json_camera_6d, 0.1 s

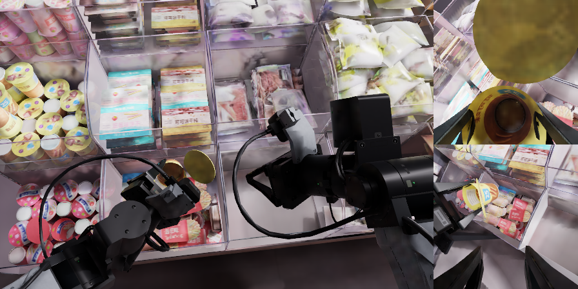R 76 49 511, -62 5 78, 74 -31 60, 43. L -89 62 604, 36 -60 71, 63 72 29, 61. Camera 945, 1 -44 -90
{"right": {"position": [0.076, 0.049, 0.511], "rotation": [-0.270, -0.950, -0.157, 0.737, -0.309, 0.601], "gripper": 0.043}, "left": {"position": [-0.089, 0.062, 0.604], "rotation": [0.691, -0.338, -0.639, 0.625, 0.723, 0.295], "gripper": 0.061}}

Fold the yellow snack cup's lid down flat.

{"right": {"position": [0.060, 0.056, 0.506], "rotation": [-0.272, -0.946, -0.178, 0.687, -0.320, 0.652], "gripper": 0.042}, "left": {"position": [-0.075, 0.072, 0.603], "rotation": [0.701, -0.257, -0.665, 0.552, 0.786, 0.279], "gripper": 0.057}}
